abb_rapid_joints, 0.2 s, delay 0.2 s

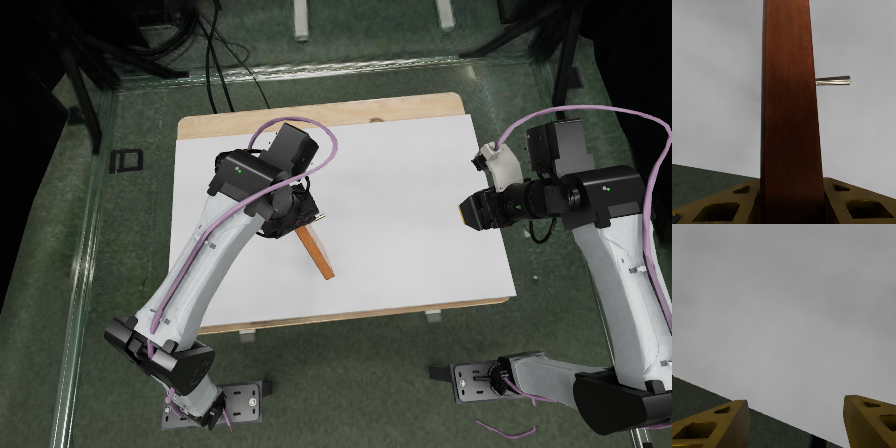R joints 5 84 92 -77 -17 -11, 303 -235 273, 32 31 -90, 36 -91 -19, 43. L joints -33 109 117 -88 1 -55, 318 94 241, 14 -12 -98, 35 -92 16, 22. Camera 62 31 907, 34 -2 -94, -8 -100 -1
T_ROB_R: MoveAbsJ [5.0,84.0,92.1,-77.1,-16.6,-10.8], vmax, fine, tool0;
T_ROB_R: g_MoveTo 42.7;
T_ROB_L: MoveAbsJ [-33.4,109.0,117.2,-87.6,1.3,-54.8], vmax, fine, tool0;
T_ROB_L: g_MoveTo 21.7;

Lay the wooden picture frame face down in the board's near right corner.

T_ROB_R: MoveAbsJ [18.7,89.7,87.1,-72.0,-30.5,-9.9], vmax, fine, tool0;
T_ROB_R: g_MoveTo 42.2;
T_ROB_L: MoveAbsJ [-26.8,100.2,91.5,-64.1,44.0,-33.5], vmax, fine, tool0;
T_ROB_L: g_MoveTo 0.0;
